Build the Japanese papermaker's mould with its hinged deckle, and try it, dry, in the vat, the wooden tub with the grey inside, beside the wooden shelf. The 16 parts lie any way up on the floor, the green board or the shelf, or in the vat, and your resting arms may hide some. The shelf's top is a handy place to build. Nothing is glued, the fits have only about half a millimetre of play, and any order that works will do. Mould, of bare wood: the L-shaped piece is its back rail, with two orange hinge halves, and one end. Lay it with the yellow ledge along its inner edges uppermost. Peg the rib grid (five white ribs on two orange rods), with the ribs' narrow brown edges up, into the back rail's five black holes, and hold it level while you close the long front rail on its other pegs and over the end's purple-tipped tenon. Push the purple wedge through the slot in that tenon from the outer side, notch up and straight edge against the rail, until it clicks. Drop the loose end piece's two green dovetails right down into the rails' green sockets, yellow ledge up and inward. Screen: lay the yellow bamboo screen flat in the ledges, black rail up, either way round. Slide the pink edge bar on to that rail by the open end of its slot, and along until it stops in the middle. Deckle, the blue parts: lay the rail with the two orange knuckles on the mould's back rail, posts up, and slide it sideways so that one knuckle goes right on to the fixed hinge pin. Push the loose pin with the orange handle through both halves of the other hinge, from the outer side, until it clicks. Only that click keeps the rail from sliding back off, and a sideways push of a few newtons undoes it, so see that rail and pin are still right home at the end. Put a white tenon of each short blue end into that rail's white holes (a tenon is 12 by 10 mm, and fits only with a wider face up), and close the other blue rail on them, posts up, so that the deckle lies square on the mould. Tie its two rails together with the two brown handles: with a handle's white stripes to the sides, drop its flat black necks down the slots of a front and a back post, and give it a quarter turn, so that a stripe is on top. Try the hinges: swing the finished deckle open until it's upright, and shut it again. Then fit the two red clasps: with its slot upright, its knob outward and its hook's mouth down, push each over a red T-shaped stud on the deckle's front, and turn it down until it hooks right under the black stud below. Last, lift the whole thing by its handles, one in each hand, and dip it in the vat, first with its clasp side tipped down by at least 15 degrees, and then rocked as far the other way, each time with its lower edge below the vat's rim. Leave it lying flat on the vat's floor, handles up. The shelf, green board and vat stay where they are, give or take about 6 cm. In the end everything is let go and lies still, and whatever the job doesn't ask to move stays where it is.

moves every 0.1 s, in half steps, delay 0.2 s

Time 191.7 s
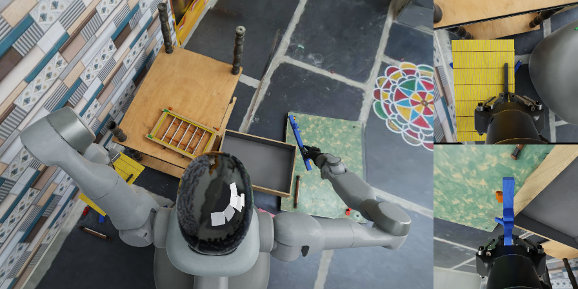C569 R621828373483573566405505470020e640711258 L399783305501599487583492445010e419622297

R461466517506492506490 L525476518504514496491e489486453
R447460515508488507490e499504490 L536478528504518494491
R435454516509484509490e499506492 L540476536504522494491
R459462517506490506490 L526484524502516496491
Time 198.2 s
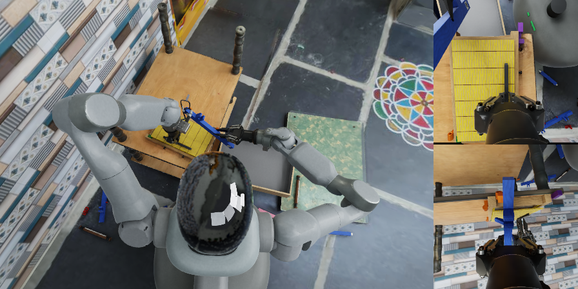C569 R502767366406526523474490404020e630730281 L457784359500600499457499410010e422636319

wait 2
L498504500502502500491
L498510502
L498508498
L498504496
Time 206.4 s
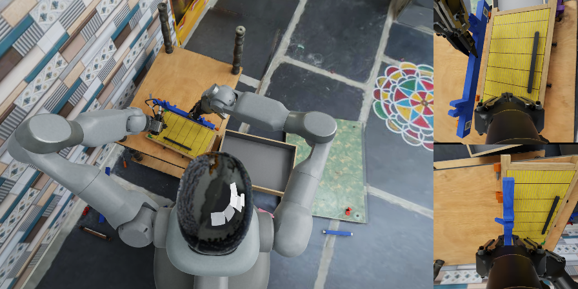C569 R470772390453585522458500409020e586690333 L444784381525590535475541412000e390647307

R506524502e486464501
R512524503
R510524501
R506518502e486472501
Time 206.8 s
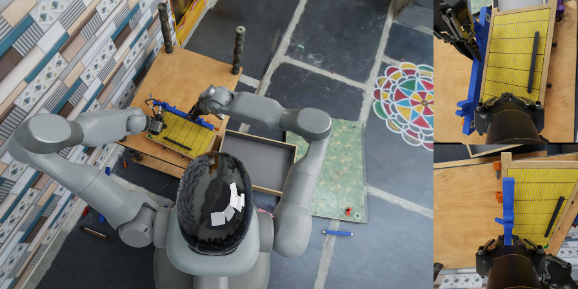C569 R470776390453586521458500409020e583686334 L444784381525590535475541412000e390647307

R504518502e482464499
R510516505
R508512501
R504504504e496490500
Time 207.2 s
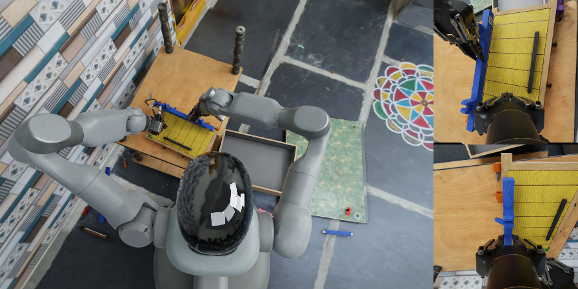C569 R470779390453586521458500409020e580682334 L444784381525590535475541412000e390647307

R504502504e496490500
R506502504
R504502504
R502500504
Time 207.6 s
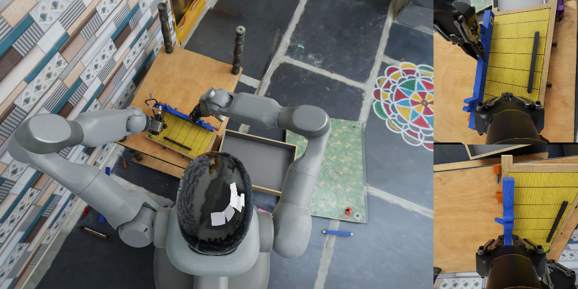C569 R470779390454586521458500409020e580681334 L444784381525590535475541412000e390647307

R502500504
R504500504
R504500504
R504502502
R504502502
R504502502
R504502502
R504502502
R502500502
hold
R504504502 L500506500
R506508502 L502512500
R508512499500502498490 L502514502
R510514497e490482499 L500514502
R506510496e488476499 L500508502
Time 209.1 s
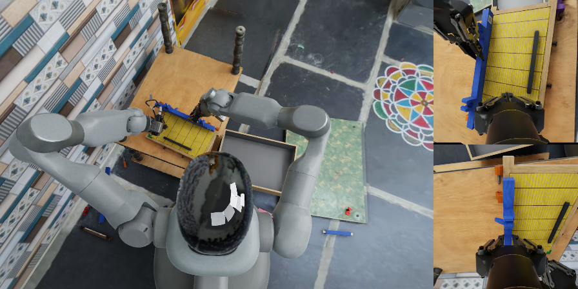C569 R471780390454586522457500410020e580680334 L444786381525590535475541412000e390648308

R506510498 L500506500
R504512496 L500506500
R502508496 L500508498
R502508498 L498510496
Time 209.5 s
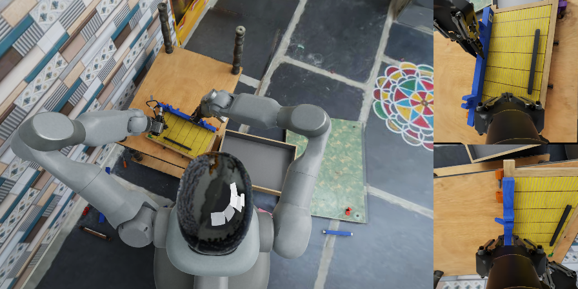C569 R472782390454586522457500410020e579678334 L445787382526590535475541413000e391649309

R502506498e492490501 L498510494
R502504498e492490501 L496510494
L495510492
L495510492
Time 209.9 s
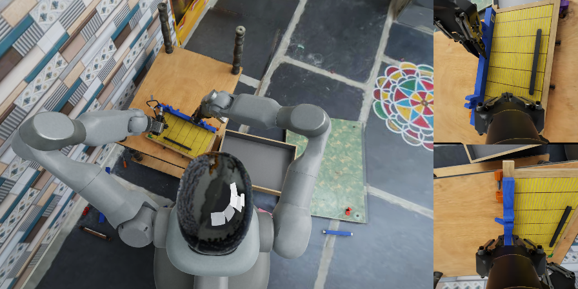C569 R472783390454586522457500410020e578677334 L445787382526590536475542413000e391649309

L495508492
L495508492
L495510492
L495510492
L495508492
R500502498 L495508490
L495510490
R504502496 L495508492
R508502495 L495508492
R512502495 L495510490
R512502495 L495510490
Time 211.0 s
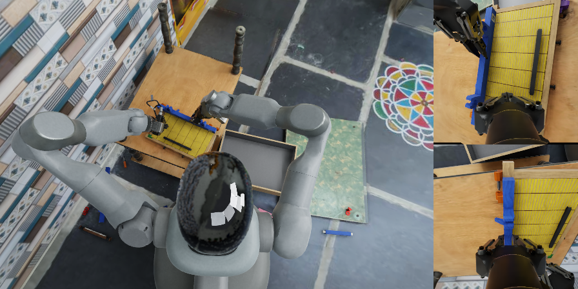C569 R473783389454586522457500410020e578677333 L445787382526590536475542413000e391649309

R514502495 L495508492
R512502495 L495508490
R512502495e504488496 L495510490
R512502495e504488496 L495510492
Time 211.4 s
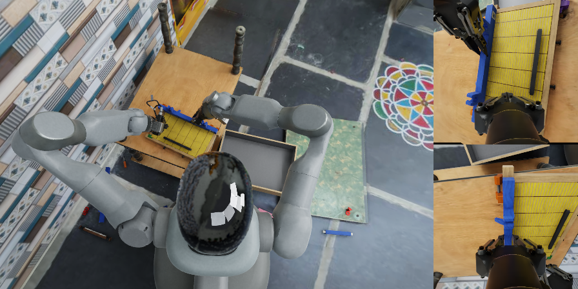C569 R474783389454586522457500410020e580676333 L445787382526590536475542413000e391649309

R512502495 L495508492
R512502495 L495508490
R514502495 L495510490
R514502495 L495510490
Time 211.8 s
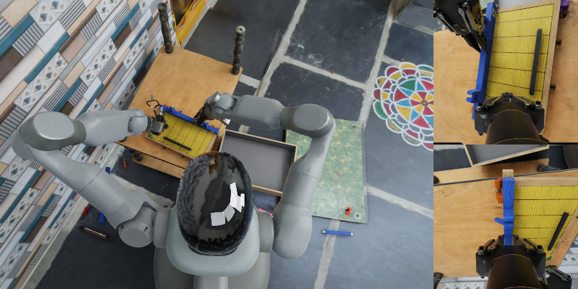C569 R476783388454586522457500410020e580675332 L445787382526590536475542413000e391649309

R514502495 L495508490
R514502495 L495508490
R514502495 L495510490
R510502495 L495510490
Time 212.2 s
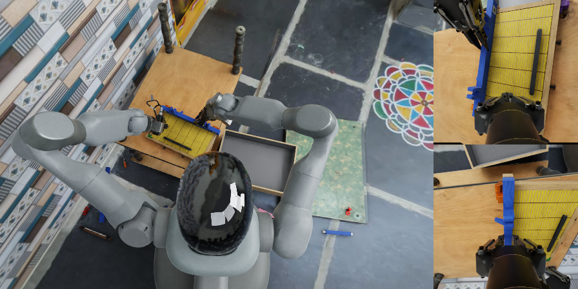C569 R477783387454586522457500410020e582674332 L445787382526590536475542413000e391649309

R510504497 L493508490
R508504497 L493508490
R508504497 L493510490
R508504497 L493510490
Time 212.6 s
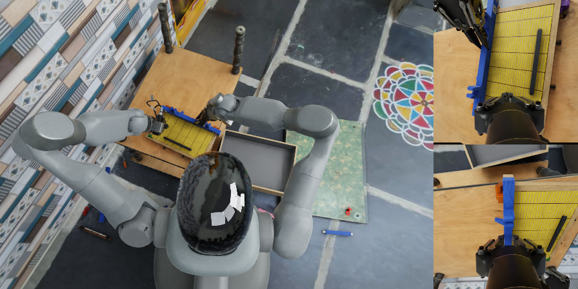C569 R478783387454586522457500410020e583674331 L445787382526590536475542413000e390649309

R508504497 L493510490
R508504497 L493508490
R508504497 L493508490
R506504500 L491486489
R504504500 L491462489
R504504500498500500514 L481452477496492498500
R504504500498500500514 L464456462492486497500
R504504500500500500512 L461468458490486497500
R514488497 L459482461490484497534
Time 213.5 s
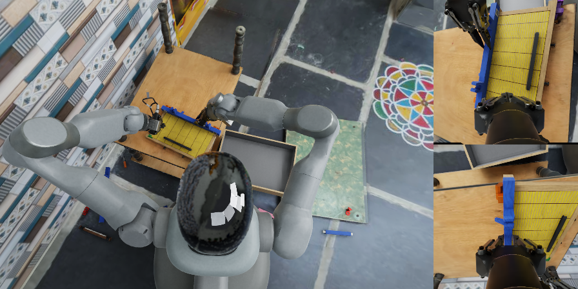C569 R478783387454586522457500410029e583674331 L440780378524591534480538410000e388645301

R522470493 L453494453486480497534
R524462492 L451500451486480499527
R538464498496508502500e527466476 L453506453488480499509e477504457
R554464505492512506500e536466470 L453514447486478497500e475510459
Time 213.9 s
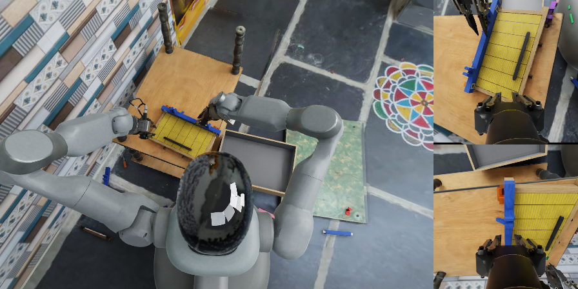C569 R481778386454586522457501410033e586671329 L430777369521593529493531405032e384643291

R567468514492514505500 L455518449486480495500
R571482519490518507507 L455518453488480497500
R572488521489520509507 L457520451488480497500
R578492525488522507505e538492472 L457520449488480497500
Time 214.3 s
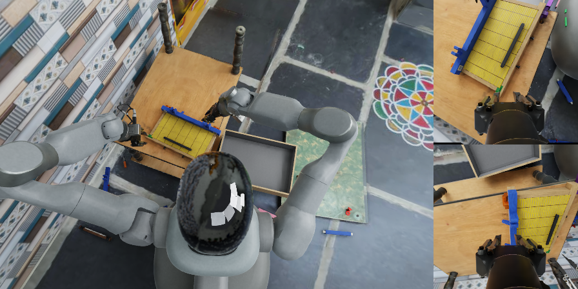C569 R491771388452585522450494414035e593666323 L420780360520595523508522403034e381643284

R553494521494516504500e519484481 L474514466492488499500
R553504515494516504500 L474514468494488498500
R565514510488518507500 L463516458492482497500
R579516513486522507500 L455520453488478497500
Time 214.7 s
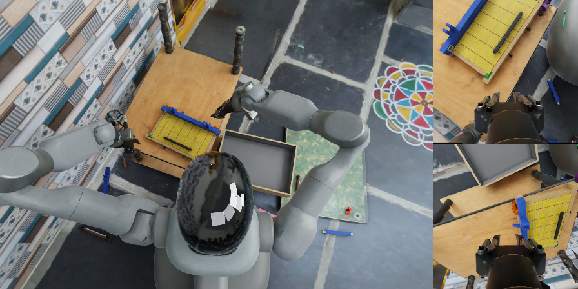C569 R502770391452585522441487420039e598665319 L414783352518596519518516403034e381643281

R555512511492516505500 L472512470492486497500
R550522501492514505500e517498485 L471516480496486498500e489510489
R558532492488518507500e521502485 L463526480496480496500
R575540489484522505500 L454532475494476496500
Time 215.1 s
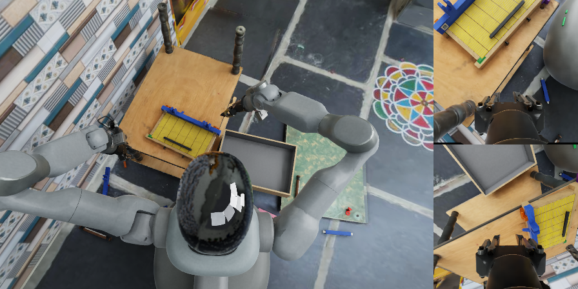C569 R513772393451584522433479429039e605667316 L406787345518597515530509405034e380643278

R550526493490514505500 L469518486498486498500
R543530487490514505500 L476522498500486498500
R551536479486518507500 L474536504502478498500
R564546472482520507500e529514480 L466546500500474498500
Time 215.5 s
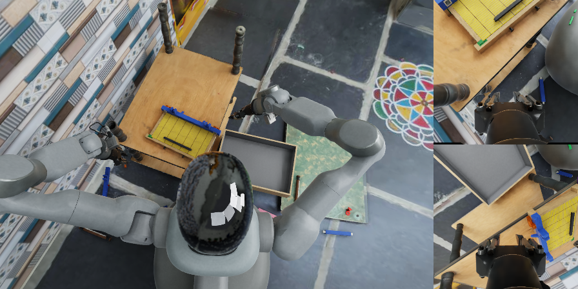C569 R524778391450584522426471440039e609668312 L399792342518597515543506410034e377647277

R543532481488512505500e513502489 L480528497498486498500
R541530483490512505500 L480526503500486498500
R549532479488518507500 L479536509502480496500
R562544470484522507500 L472548506502476496500
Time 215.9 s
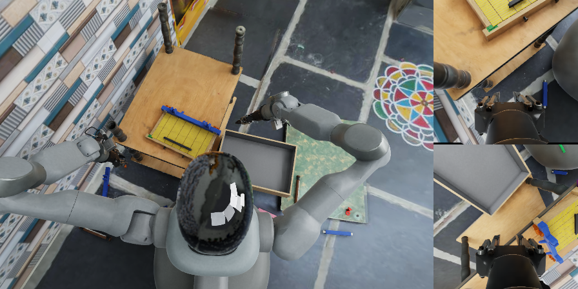C569 R533784387448583520421463451039e614670309 L395799342518597518555506417034e373653277

R541532479490514503500 L480528503502484498500
R541530479490514503500 L480528503502484498500
R546534473486518507500 L477536512504480498500
R562546464484522507500e525516476 L472544508502476498500
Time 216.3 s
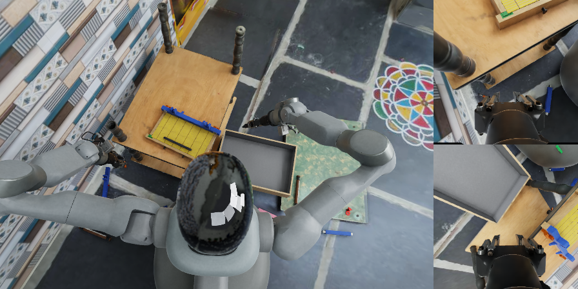C569 R541790384448583520418457463039e618673306 L391807344517596522566505425034e370659277

R543530477490514505500e511504487 L482526505500486498500
R541530477490512505500 L484526507502486498500
R548532475488518505500 L479536513504480498500
R562544466486522505500 L477544510502476498500
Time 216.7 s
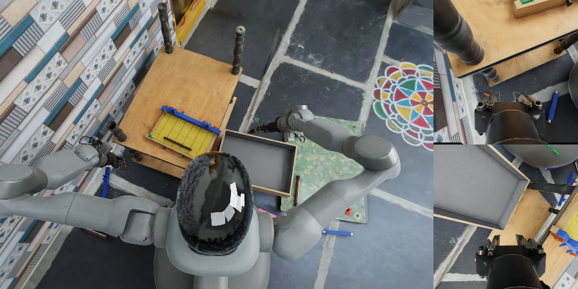C569 R550796379446582519417451475039e622676302 L387813346516595526575505434034e366666277

R541530475490514505500 L482528505502484498500
R541530475490514505500 L484526507502486498500
R548532473488520505500 L481536511502480498500
R562544462484522505500 L479544511502476498500
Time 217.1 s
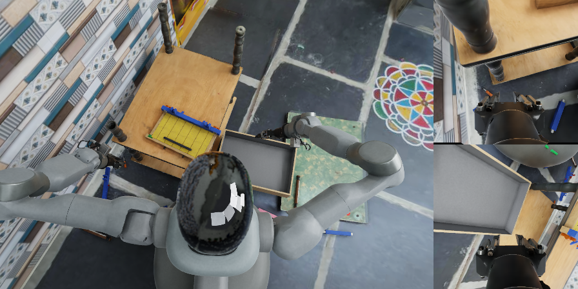C569 R558802374446582519416447488039e625678298 L384820347514595529583505444034e364673276

R542530473490514503500 L485528509502486498500
R543528475492516503500 L485526509502486498500
R548532469490520505500e513508481 L481536513504480498500
R559544456486522505500e513512479 L479544511504476498500
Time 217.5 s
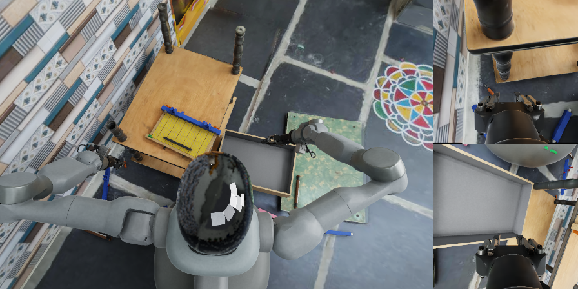C569 R567807369446582519417445502039e628681294 L380827349512594532589504455034e362681275

R542530471490514503500 L484528507502484500500
R540528471490514503500 L484530503502484500500
R548532467488518505500 L480538507502480498500
R561540456486522505500 L478546505502478498500
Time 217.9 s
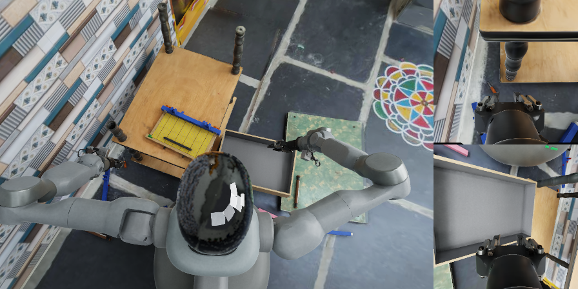C569 R576814364446582520420443516039e631683290 L377834351508593535595504470034e361690274

R542528469492516503500 L480528505502484500500
R540526469492516503500 L484528505502484500500
R548530463488520505500 L478540503502480500500
R561538452486522505500 L478548501502476498500
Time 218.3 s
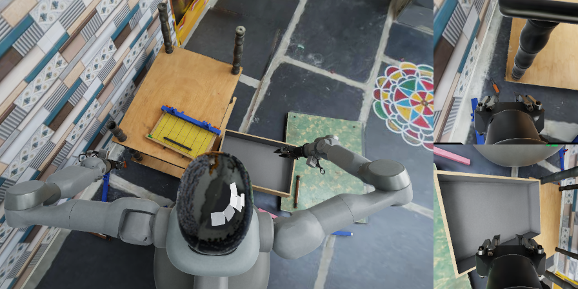C569 R585819358446581522424442530039e633686286 L373842352504593537598503483034e360698273

R542526467492516503500 L480528503502484500500
R542522467492516503500e505502488 L484528505502484500500
R550524461490520505500e505504486 L482540505502478500500
R563530452486524503500 L484548501502476498500
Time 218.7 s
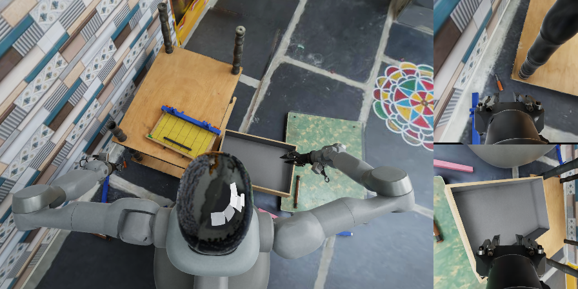C569 R593824351446581523431442543039e635688282 L370850352499593538600502497034e360707271

R540520467492516501500 L486526505502486500500
R536522464492514501500 L489524509504486500500
R541526457488520505500 L493534510506478500500
R553534447486524505500 L494544504506476500500
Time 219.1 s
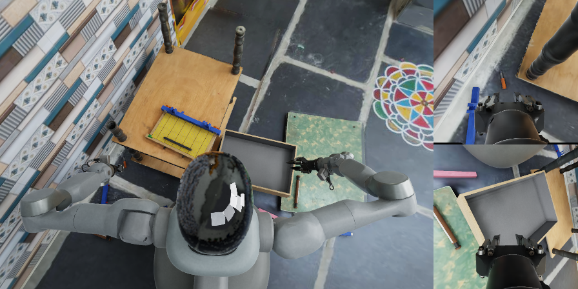C569 R602828345448582524438444554039e636689278 L367858352495592538600501510034e362715270

R552536443486524503500 L499532510506480500500
R546536441486526503500 L499524512506484500500
R540534443488524505500 L503518514506486500500
R536536440486524505500e504512494 L500510506504492500500
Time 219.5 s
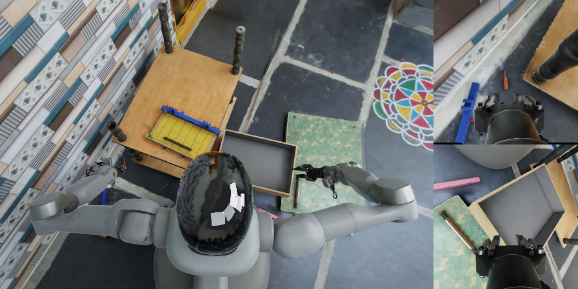C569 R611834335450582526450448569039e638692275 L367865352490591540597500524034e364723269

R534538438484526505500e502512496 L498500506
R524534442486520503500 L496496504
R516534443486522505500 L498498502
R510538437484526507500
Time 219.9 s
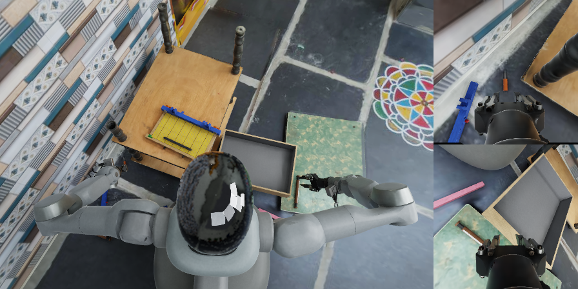C569 R617840326451583527463452580039e638694273 L368867353489590541596500527034e364726268

R506532443488520505500
R499530448488520505500
R490536442484526507500
R489530447484518505500
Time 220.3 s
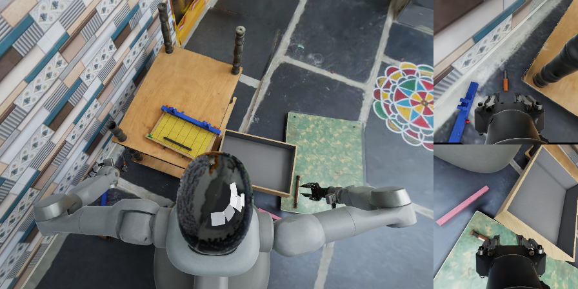C569 R618846316452583527478458588039e639697272 L367867353488590541596500527034e364726268

R485528449484518505500
R478532443484526507500
R481526447486518507500e503516488
R477524453486518507500e503516486
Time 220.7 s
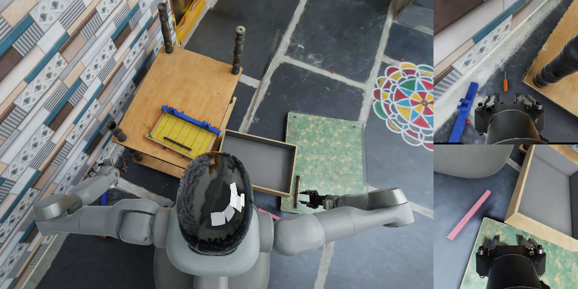C569 R616854304453584527498469595039e639701272 L367867353488590542596500528034e364726268

R475526453484526507500
R477522455486518505500
R473520456486518505500
R467524454482524507500
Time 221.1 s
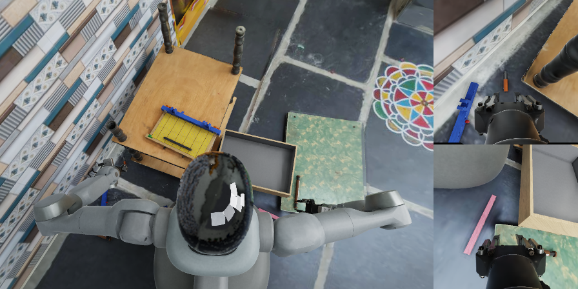C569 R612858296453585525511478597039e639704271 L367867353488590542596500528034e364726268

R471520454484516507500
R476516465488514505500e501514488
R478516467490516505500e503514484
R478514467490516505500
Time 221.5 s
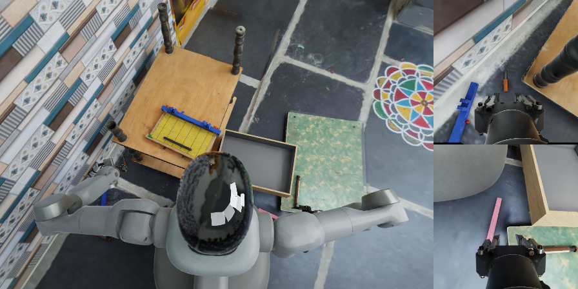C569 R607863288453586522526489596039e638707272 L367867353488590542596500528034e364726268

R484512473490512503500
R487506483494506502500
R489504485496506502500
R489506485496506502500
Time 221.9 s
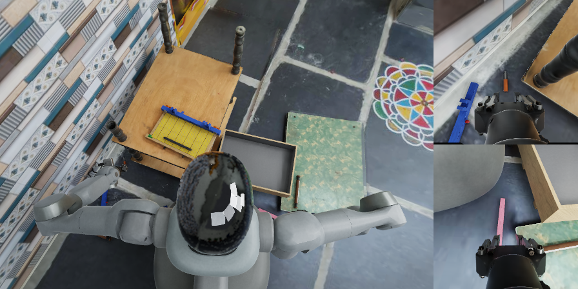C569 R604865283454586522534495594039e638709270 L367867353488590542596500528034e364726268

R489506485494506502500e501506488
R489506489496506500500e503504484
R493504490496508500500
R493504486496508502500
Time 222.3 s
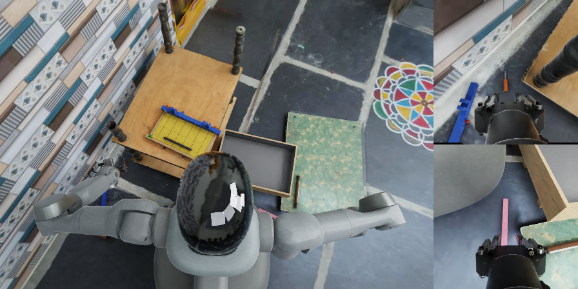C569 R602866281454586521538498592039e638710270 L367867353488590542596500528034e364726268

R495504488
R497502492
hold
hold
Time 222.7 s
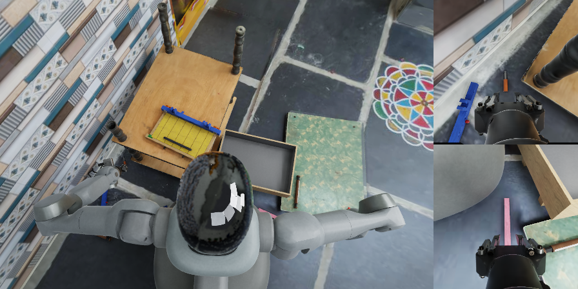C569 R601867279454586521541500591039e638711270 L367867353488590542596500528034e365727268

hold
R492516503 L494516502500500500491
R485530509 L490532505500500500491
R477540514 L491544513500500500493
R477540514 L491540523
R481534509e489534511 L493534522
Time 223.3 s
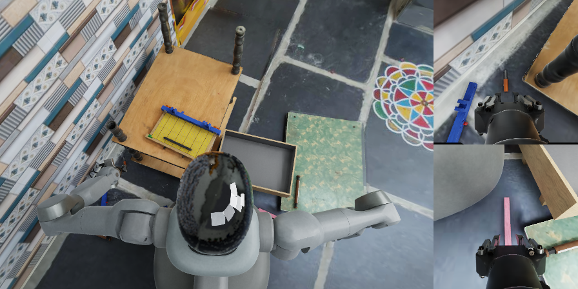C569 R599871280454586521542500591039e637715272 L367871354489590542596499527026e366730268

R485526509e494524500 L491526519498498502500
R494514506 L493516508
R494512506 L495512508
R494514502 L494516506
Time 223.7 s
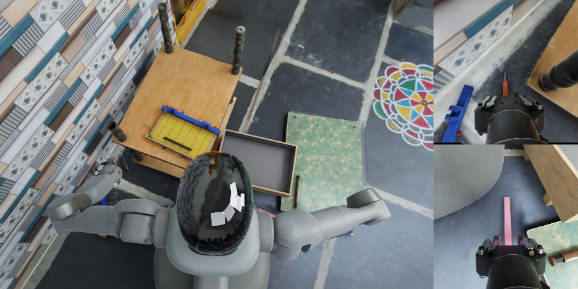C569 R595877282453586521542500591039e635721276 L366877358488590542596500528025e370738270

R492516505 L498516506
R494514504 L494514504
R494512504 L496514506
R494512502 L496514504
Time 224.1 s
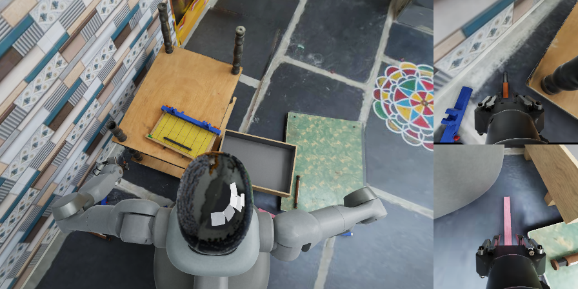C569 R594879282454586521542500591039e633724277 L366880360488590542596500528025e372741271

R494512502e499510492 L496512504
R498506502500500500460e501504490 L496508502500498500476
R502502504500500498460 L498504502500500500476
R506500500500500498472 L498502500500500500486
